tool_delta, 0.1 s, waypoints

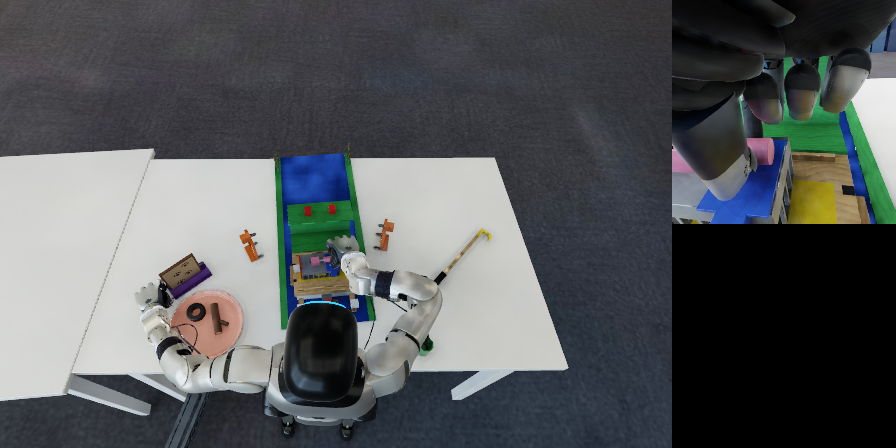R 8 1010 497, -25 97 -5, 18 -1 -98, 14, tips -10 -84 122, -12 -111 122, -1 -83 78, 13 -85 73, 29 -88 66. L -450 1106 427, 28 85 45, -62 -19 76, 28, tips 20 70 134, 19 110 132, 19 80 82, 32 83 74, 44 86 63. Camera 1119, 2 86 51, 100 -2 0

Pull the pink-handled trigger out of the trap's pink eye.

R523500494500500499486 L496479450521512509505
